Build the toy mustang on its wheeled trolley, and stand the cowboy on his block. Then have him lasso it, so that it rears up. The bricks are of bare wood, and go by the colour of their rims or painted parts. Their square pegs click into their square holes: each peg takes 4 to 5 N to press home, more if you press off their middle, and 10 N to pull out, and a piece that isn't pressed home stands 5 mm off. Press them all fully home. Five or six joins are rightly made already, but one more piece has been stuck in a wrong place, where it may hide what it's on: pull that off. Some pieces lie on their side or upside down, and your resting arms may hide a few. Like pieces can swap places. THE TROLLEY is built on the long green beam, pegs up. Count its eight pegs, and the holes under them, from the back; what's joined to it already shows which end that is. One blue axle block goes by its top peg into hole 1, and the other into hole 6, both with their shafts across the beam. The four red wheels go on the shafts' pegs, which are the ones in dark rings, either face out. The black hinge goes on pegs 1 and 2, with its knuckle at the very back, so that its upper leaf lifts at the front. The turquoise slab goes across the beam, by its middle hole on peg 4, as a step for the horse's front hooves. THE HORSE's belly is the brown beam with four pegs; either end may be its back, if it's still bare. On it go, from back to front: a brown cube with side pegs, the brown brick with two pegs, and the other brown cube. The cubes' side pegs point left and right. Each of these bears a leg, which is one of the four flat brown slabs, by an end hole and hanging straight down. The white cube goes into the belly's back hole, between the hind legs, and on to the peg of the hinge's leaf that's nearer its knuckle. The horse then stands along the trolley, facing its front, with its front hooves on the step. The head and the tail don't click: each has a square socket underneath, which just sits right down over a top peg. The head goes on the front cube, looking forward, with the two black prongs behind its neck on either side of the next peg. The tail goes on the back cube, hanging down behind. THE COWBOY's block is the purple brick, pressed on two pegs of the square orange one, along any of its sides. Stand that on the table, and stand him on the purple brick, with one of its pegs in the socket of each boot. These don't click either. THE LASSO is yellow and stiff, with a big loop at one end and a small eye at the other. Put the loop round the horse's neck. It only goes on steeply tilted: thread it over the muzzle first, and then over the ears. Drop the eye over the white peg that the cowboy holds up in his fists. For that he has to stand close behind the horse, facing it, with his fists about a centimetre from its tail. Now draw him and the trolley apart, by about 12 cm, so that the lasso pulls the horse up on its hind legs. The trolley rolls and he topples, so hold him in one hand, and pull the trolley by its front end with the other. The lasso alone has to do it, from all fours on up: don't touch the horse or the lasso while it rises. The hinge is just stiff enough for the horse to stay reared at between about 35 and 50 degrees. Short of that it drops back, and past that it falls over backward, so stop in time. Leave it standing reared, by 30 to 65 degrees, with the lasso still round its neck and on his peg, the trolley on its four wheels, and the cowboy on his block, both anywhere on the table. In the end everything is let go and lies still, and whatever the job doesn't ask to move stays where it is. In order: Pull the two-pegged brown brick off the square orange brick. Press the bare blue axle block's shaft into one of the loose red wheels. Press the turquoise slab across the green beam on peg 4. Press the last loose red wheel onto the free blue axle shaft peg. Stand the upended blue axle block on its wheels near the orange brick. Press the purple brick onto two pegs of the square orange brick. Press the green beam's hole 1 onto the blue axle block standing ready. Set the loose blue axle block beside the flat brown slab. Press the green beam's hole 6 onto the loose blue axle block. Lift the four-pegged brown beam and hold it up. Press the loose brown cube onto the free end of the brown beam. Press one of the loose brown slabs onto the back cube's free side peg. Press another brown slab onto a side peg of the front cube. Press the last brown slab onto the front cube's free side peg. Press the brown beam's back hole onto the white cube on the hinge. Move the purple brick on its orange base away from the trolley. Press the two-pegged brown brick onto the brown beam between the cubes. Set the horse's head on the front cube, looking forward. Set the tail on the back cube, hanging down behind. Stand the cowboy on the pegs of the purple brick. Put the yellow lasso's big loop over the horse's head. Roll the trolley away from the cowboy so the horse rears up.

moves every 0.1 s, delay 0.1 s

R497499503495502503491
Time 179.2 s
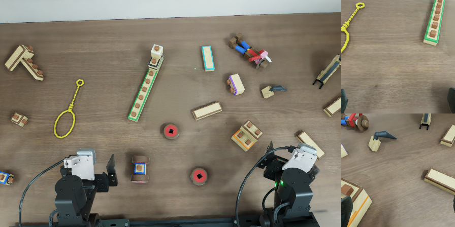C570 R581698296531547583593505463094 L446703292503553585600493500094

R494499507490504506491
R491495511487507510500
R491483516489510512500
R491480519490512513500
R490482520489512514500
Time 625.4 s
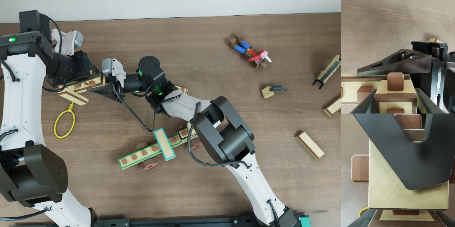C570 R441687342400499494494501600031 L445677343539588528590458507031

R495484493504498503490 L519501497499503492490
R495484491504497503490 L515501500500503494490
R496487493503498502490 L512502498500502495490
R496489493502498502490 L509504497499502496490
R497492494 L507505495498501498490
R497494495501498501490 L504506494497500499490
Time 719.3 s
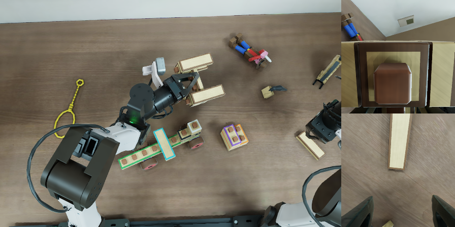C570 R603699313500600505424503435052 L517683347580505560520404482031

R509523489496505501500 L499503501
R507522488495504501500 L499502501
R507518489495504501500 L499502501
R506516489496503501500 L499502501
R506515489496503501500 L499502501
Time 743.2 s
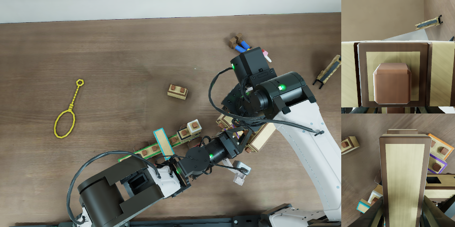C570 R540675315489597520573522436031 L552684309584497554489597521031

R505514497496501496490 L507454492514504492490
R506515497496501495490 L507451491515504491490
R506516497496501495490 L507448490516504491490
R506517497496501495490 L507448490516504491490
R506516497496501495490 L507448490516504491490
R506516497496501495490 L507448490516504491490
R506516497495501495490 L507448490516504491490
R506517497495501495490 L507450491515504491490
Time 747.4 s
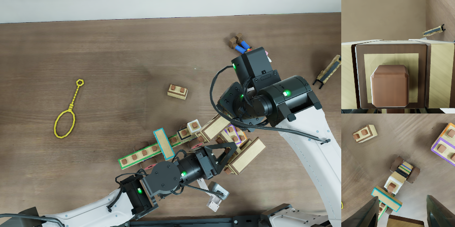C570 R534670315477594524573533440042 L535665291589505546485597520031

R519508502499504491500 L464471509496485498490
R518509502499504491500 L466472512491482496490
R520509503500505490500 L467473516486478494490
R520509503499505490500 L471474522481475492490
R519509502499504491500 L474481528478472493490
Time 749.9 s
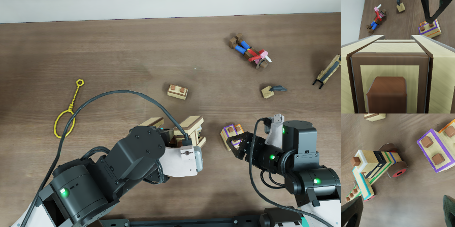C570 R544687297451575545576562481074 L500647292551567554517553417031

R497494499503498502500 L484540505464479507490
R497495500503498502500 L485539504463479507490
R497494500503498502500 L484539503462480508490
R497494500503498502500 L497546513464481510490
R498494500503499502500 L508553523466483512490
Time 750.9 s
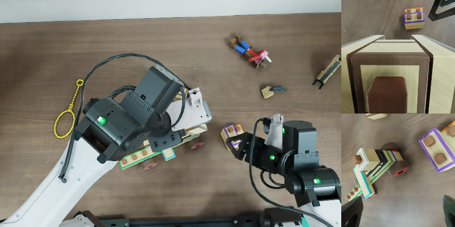C570 R544687297450574545576562482074 L504654303541587528534514407031

R498494500503499502500 L499556512480489515490
R498494500503499502500 L495554507482489514490
R498494500503499502500 L495555506482490514490
R498494500503499502500 L493558504481490515490
R498495500503499502500 L491559503481490515490
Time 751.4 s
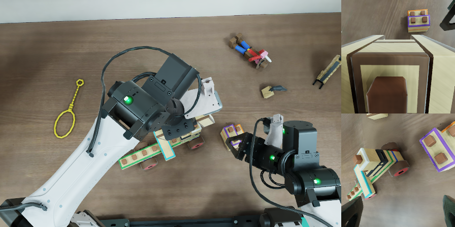C570 R544687297450574545576563482074 L509660309539588525534511407031

R499497500 L490556501481490515490
L488557499481490515490
L488559499481490516490
L488559498481490516490
L487560497480490516490
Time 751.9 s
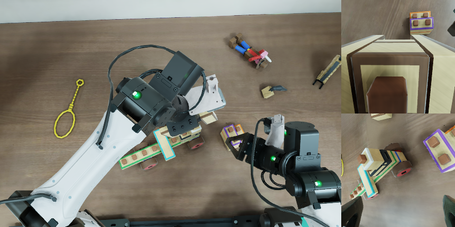C570 R543686297448572546575564484074 L511662311539589525534511407031

L485558496480490516490
L484557495481490516490
L484555494481490516490
L483554494481490516490
L483555493481490516490
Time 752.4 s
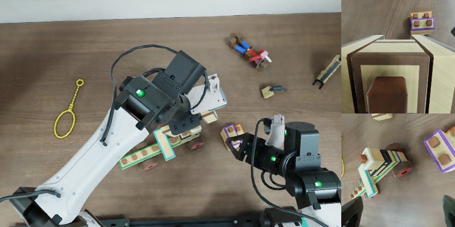C570 R543686297448572546575564484074 L512663312539589525534511407031

L483555493481490516490
L483555493481490516490
L483555493481490516490
L483555493481490516490
L485548495483491514490
L489533498489493511490
L492517500494495506490
L493511500496496505490
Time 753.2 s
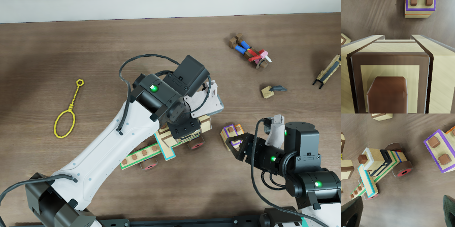C570 R543686297448572546575564484074 L510674310529595514538502408031

L493511500496497505490
L493511500496497505490
L493511500496497505490
L493511500496497505490
L493510500496497505490
L493510500496497505490
L494510500497497504490
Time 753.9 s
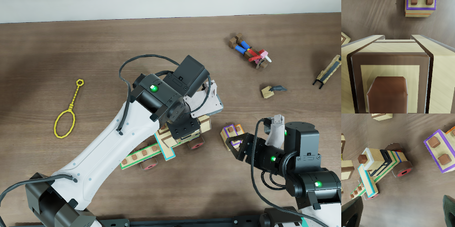C570 R543686297448572546575564484074 L509674310529595514539502408031

L494510501497497504490
L494510501497497504490
L494510501497497504490
L494510501497497504490
L494510501497498504490
L494510501497498504490
L494510501497498504490
L495510500497498504490
L495510500497498504490
L495510500497498504490
L495510500497498504490
L495510500497498504490
L496509500497498504490
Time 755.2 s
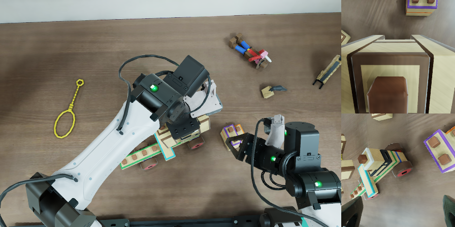C570 R543686297448572546575564484074 L509675310527595514540502409031

L497505501498499502490
L498502501
hold
hold
hold
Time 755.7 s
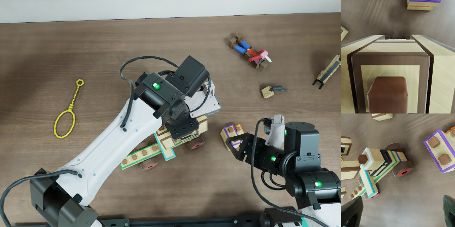C570 R543686297448572546575564484074 L508677310525596512542501409031

hold
L500502500500500503490
L500505500499500505490
L500508501498500507490
L502504503500500505490
L505500504502500504490
L506496504502501504490
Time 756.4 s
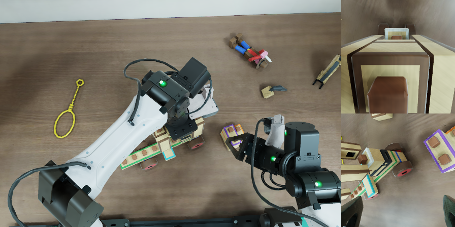C570 R543686297448572546575564484074 L506682309517598507543500410031

L507495503502501503490
L507495504
L507493503503501499490
L507491503503501499490
L507492503503501499490
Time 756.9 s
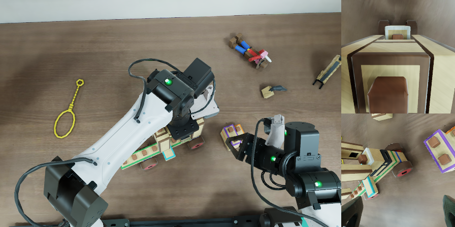C570 R543686297448572546575564484074 L506683310513599506542500409031

L507492503503501499490
L507492502503501498490
L507492502503501498490
L507492502503501498490
L507492502503501499490
L507492502503501499490
L507492502503500498490
L505494502
L505494502
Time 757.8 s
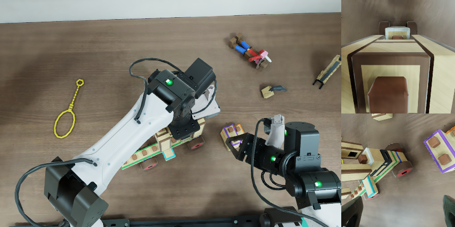C570 R543686297448572546575564484074 L506682310513599507542501409031

L505494502
L505494502
L505494502
L505494502
L505494502
L503495502
L502497501
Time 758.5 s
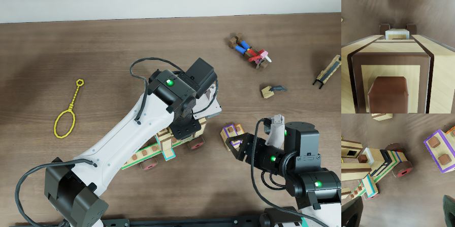C570 R543686297448572546575564484074 L507681310514599508542502409031

L501498501
L501498501
L501498501
L501498501
L501498501
L501498501
L501498500
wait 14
L501499500
hold
hold
hold
hold
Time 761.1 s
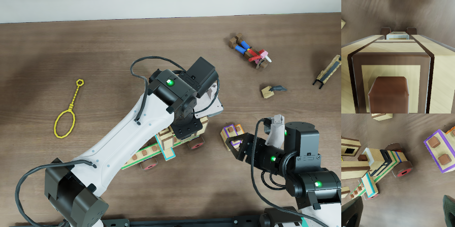C570 R543686297448572546575564484074 L508680310515598510542503409031

hold
L499503499500501501490
L499505499
L499507499
L499510499
L497513498
L496516496498500502490
L495518495497500503490
L495518495497501502490
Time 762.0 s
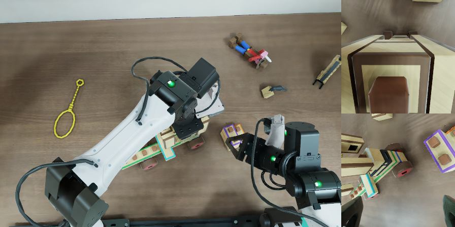C570 R543686297448572546575564484074 L509682311516598511542503409031

L495516495498501502490
L494517494497501503490
L492520493496500504490
L492522493496500504490
L492524493496500504490
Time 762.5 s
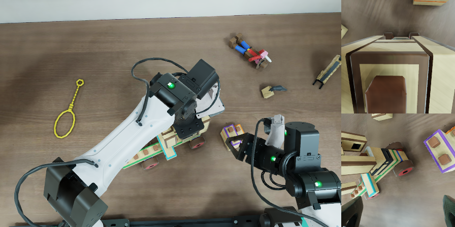C570 R543686297448572546575564484074 L510683312518598513542504409031

L491527492495501505490
L491527492495501506490
L489526491494500507490
L489526491494500507490
L489526491494500507490
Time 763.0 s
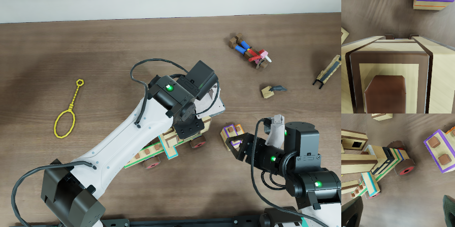C570 R543686297448572546575564484074 L511683312520597514542505409031

L489526491494500507490
L489526491494500507490
L489526491494500507490
L489526491494500507490
L489526491494500507490
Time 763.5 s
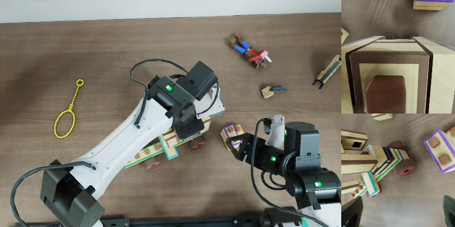C570 R543686297448572546575564484074 L511683312520597515542505409031

L489526491494500507490
L489526492494500507490
L489526492493500507490
L489526492493500507490
L489526492493500507490
L489526492493500507490
L489526492494500507490
L489526492493500507490
L489526491493500508490
L489526492493500507490
L494513496497500504490
L499499499500500500490
L498495497498500504490
L496491494496500508490
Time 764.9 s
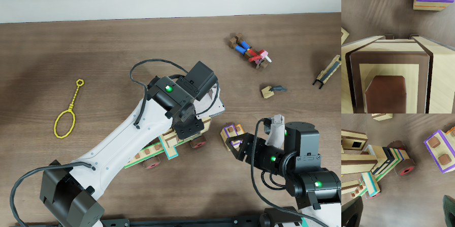C570 R543686297448572546575564484074 L510683312520597514542505409031

L498497498497500506490
L501505502499500504490
L499509501
L499507501
L499506500
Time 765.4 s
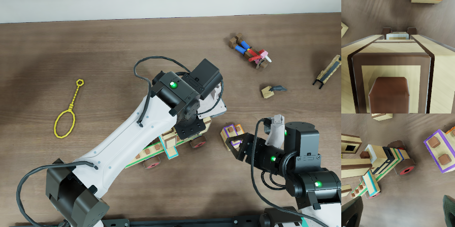C570 R543686297448572546575564484074 L510680311515598512541505409031

L499506500
L499506500
L499506500
L499506500
L499505500
L499504500
L499503500
L499502499
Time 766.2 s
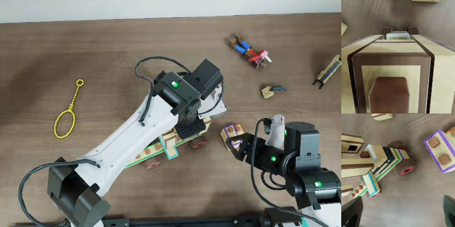C570 R543686297448572546575564485074 L510681311514598512541505409031

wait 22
L501503501
L501506501499500501490
L501506501
L501507502498500501490
L502507502
L502506502499500501490
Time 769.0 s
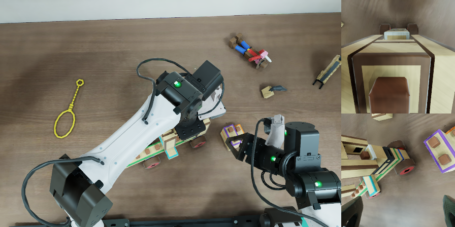C570 R543686297448572546575564485074 L509684311511599509541504409031

L501503502
L501500502
L501499501
L502498501
L501498502
L501498501
L501498501
L501498501
L501498501
L501498501
L501498501
L501498501
L501498501
L501498501
L501498501
L501498501
L501498501
L501499501
L501499501
L501499501
L501499501
L501499501
L501499501
L501499501
L501499501
L501503501500500498490
L501506501
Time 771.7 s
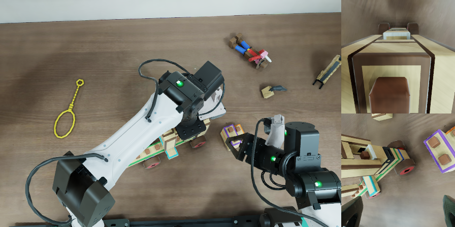C570 R543686297448572546575564485074 L510685311511599509541504409031

L499507499499500498490
L496510497
L495511496
L495509496
L495508496
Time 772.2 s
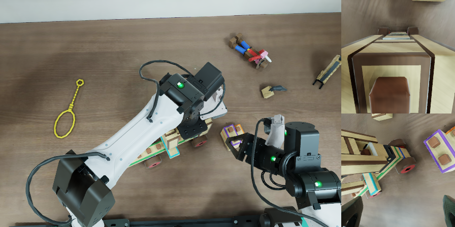C570 R543686297448572546575564485074 L511688312513599510541503409031

L494508496
L494506496
L494504495
L494502495
L494502495
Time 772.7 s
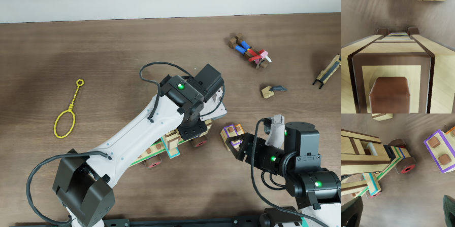C570 R543686297448572546575564485074 L511689312513599510541503409031

L494502496
L494502495
L495501496
L496500496
L496500496
L496500496
L496500496
L496500496
L496499496
L496499496
L496499496
L496499496
L496499496
L496499497
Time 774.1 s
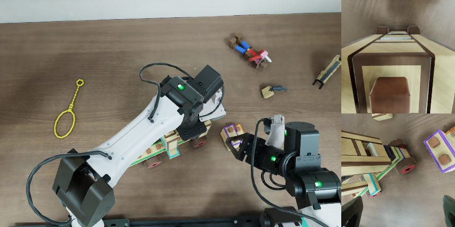C570 R543686297448572546575564485074 L511690312512599509541503409031

L498498498
L499497499
L499496499
L499496499
L500496499
L500496499
L500496499
L500496499
L500496499
L500496499
L500496499
L500498499
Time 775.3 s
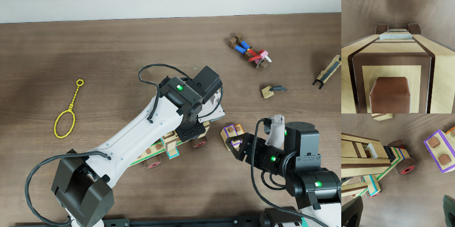C570 R543686297448572546575564485074 L510690311512599509541503409031

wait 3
L500500500
L500500501
L501500501
L502500502
L503500502
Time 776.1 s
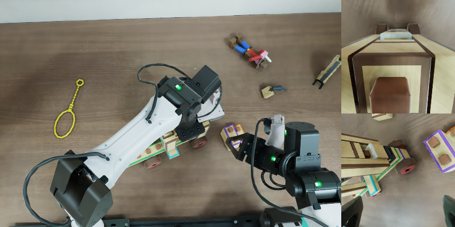C570 R543686297448572546575564485074 L510690311513599508541503409031

L504500502
L504500502
L504500502
L504500502
L504500502
L504500503
L504500503
L503501503
L502503503
L502503503
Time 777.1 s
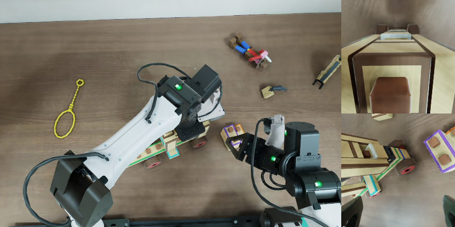C570 R543686297448572546575564485074 L510689311513599509541502409031

L502503503
L503502502
L503502502
L502502503
L502503503
L502503502
L502503502
L502503503
L501503503
L501503502
L502503502
L502504502
L501503502
L501503502
L501503502
L502503502
L501504502
L501503502
L501504502
L501503502
L501504502
L501504502
L501504502
L501503502
L501504502
L502503502
L502505502
L502507502
L501506502
L501506501
L500506501
L500506501
L500506501
L500506501
L500506501
L500506501
L499506501
L499505500
L498504500
L498504500
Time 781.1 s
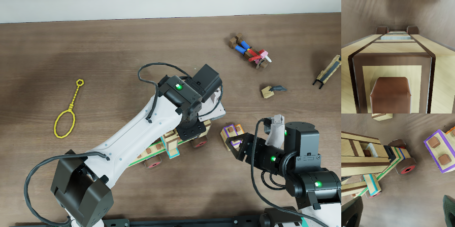C570 R543686297448572546575564485074 L511690311514599509541502409031

L498504500
L498504500
L498504500
L498504500
L498504500
L498504500
L498504500
L498502500
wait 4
L499504500499500501490
L500506499498500502490
L500508499498500502490
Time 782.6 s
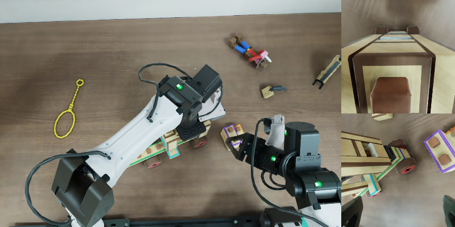C570 R543686297448572546575564485074 L511691312513599508541502409031

L500508499498500502490
L500503499
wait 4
L496510497498500503490
L493517495497500504490
L490522494496500506490
